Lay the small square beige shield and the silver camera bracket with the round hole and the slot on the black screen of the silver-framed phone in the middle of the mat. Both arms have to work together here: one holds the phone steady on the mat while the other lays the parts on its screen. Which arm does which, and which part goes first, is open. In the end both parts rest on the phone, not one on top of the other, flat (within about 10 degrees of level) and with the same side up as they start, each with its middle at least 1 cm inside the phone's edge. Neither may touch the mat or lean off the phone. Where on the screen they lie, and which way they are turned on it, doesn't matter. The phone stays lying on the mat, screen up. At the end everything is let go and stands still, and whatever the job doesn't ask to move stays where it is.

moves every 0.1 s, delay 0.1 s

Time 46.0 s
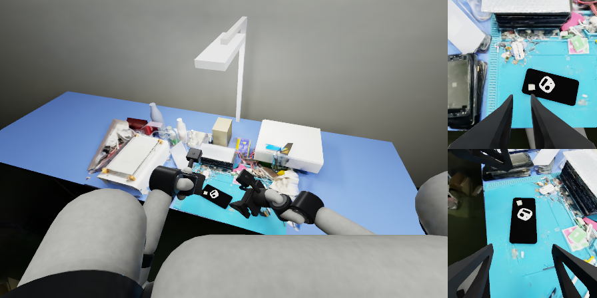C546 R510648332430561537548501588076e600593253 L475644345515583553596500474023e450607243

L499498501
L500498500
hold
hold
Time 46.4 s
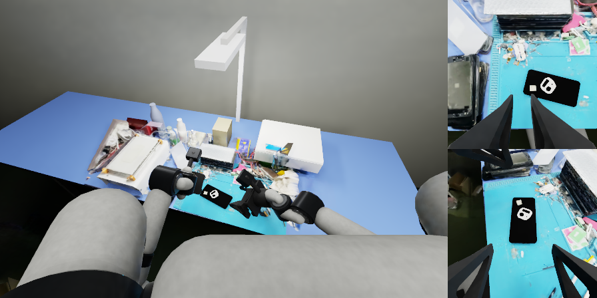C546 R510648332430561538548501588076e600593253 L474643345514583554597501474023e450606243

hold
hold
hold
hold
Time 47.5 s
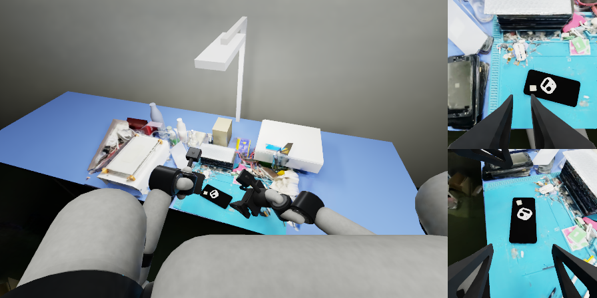C546 R510648332430561538548501588076e600593253 L474643345514583554597501474023e450606243

done
